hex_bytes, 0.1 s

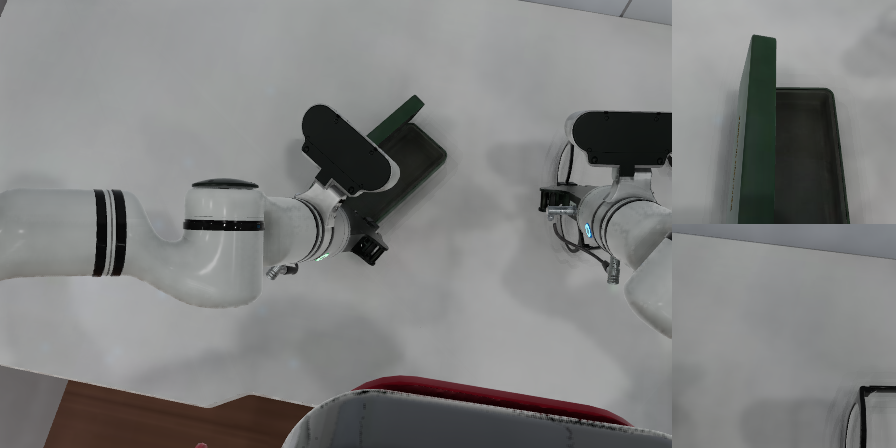R 266 767 324, 3 84 54, 100 -2 -1, 4. L 35 774 282, 35 88 33, 69 -1 -73, 3. Camera 812, 0 94 35, 100 0 0

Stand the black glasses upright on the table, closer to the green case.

81E7FB7D0800800800FFF7F17817EE7EA80580AFFF
